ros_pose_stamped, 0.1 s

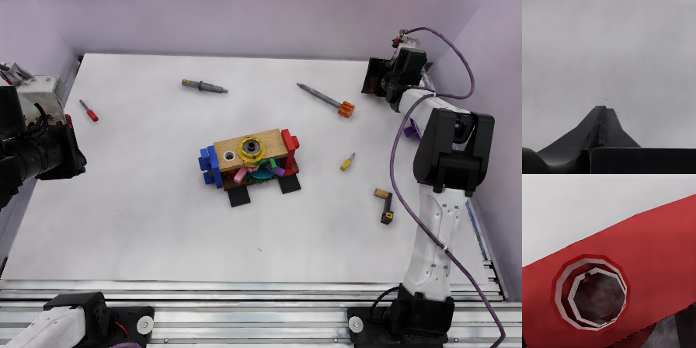R 668 -390 20, 86 -11 -51, -13 -99 0, 77. L 278 325 216, 70 7 -71, 9 -100 0, 0. Camera -2 3 704, 46 -3 -89, 0 -100 3
right_pose: {position: {x: 0.6682, y: -0.3902, z: 0.0204}, orientation: {x: 0.866, y: -0.055, z: 0.496, w: 0.030}}
right_gripper: {position: 0.0766}
left_pose: {position: {x: 0.2778, y: 0.3249, z: 0.2158}, orientation: {x: -0.924, y: -0.044, z: -0.379, w: 0.017}}
left_gripper: {position: 0.0000}

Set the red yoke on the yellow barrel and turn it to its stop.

right_pose: {position: {x: 0.6683, y: -0.3900, z: 0.0204}, orientation: {x: 0.866, y: -0.055, z: 0.496, w: 0.030}}
right_gripper: {position: 0.0736}
left_pose: {position: {x: 0.2777, y: 0.3249, z: 0.2156}, orientation: {x: -0.924, y: -0.044, z: -0.379, w: 0.017}}
